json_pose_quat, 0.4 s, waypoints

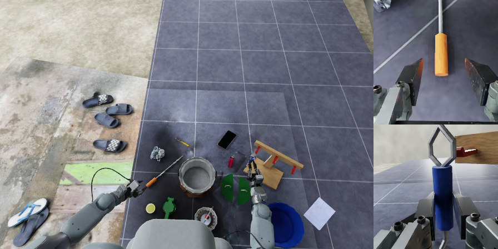R 525 -389 192, 100 8 3, 8 -100 -1, 20. L 384 271 94, 51 -47 -72, -71 -70 -5, 48. Camera 73 -28 1434, 49 3 -87, 4 -100 -1
{"right": {"position": [0.525, -0.389, 0.192], "rotation": [0.030, -0.698, -0.024, -0.715], "gripper": 0.020}, "left": {"position": [0.384, 0.271, 0.094], "rotation": [0.122, 0.852, -0.369, 0.351], "gripper": 0.048}}

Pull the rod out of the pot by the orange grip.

{"right": {"position": [0.554, -0.410, 0.190], "rotation": [0.027, -0.701, -0.025, -0.712], "gripper": 0.000}}
